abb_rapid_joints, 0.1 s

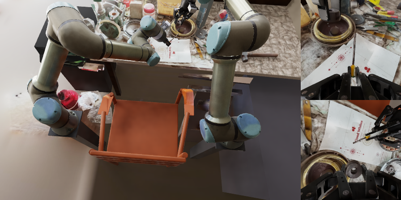R joints 99 -48 59 -98 -75 -9, 711 -155 143, -10 26 -96, -29 92 28, 42. L joints 36 -49 89 -164 -88 -182, 593 -95 70, 36 -43 -83, -77 -64 0, 12. Camera -258 -27 984, 41 2 -91, 7 -100 1
T_ROB_R: MoveAbsJ [99.1,-48.4,59.2,-98.1,-74.6,-8.5], vmax, fine, tool0;
T_ROB_R: g_MoveTo 42.4;
T_ROB_L: MoveAbsJ [36.0,-49.2,88.8,-164.0,-87.8,-182.3], vmax, fine, tool0;
T_ROB_L: g_MoveTo 12.3;

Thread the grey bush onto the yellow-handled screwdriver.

T_ROB_R: MoveAbsJ [99.0,-46.0,50.5,-84.3,-71.0,-28.9], vmax, fine, tool0;
T_ROB_R: g_MoveTo 2.4;
T_ROB_L: MoveAbsJ [32.4,-48.0,95.1,-182.4,-77.4,-191.4], vmax, fine, tool0;
T_ROB_L: g_MoveTo 0.4;
